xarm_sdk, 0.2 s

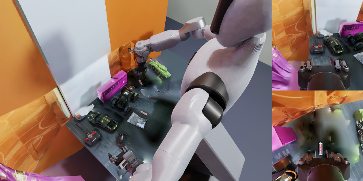R 498 -265 57, 1 0 -100, -57 -82 0, 35. L 304 327 172, 79 -22 -58, -26 -96 0, 59. Camera -11 598 1203, 33 -52 -79, -84 -54 0
right.set_servo_cartesian([498.0, -265.4, 57.0, -179.9, -0.6, -34.6])
right.set_gripper_position(328)
left.set_servo_cartesian([304.1, 327.0, 172.3, 179.5, -54.7, -14.8])
left.set_gripper_position(563)

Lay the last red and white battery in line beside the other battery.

right.set_servo_cartesian([494.1, -264.7, 32.8, -180.3, 0.0, -35.0])
right.set_gripper_position(282)
left.set_servo_cartesian([304.2, 326.9, 172.3, 179.7, -54.7, -14.9])
left.set_gripper_position(566)
